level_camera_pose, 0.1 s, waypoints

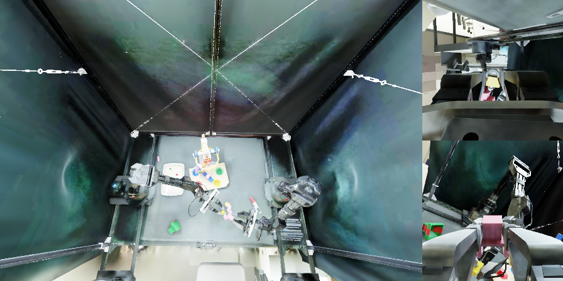R 136 1010 47, -97 -19 18, 25 -50 83, 19. L 90 1094 78, 75 31 -58, 61 -1 79, 16. Camera 1240, 2 90 44, 100 -2 0
R534752262403481518525450583019 L523773270575531442561499579016

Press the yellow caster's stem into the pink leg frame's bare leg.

R534752262403482518525450583000 L523772268575532442562499579000
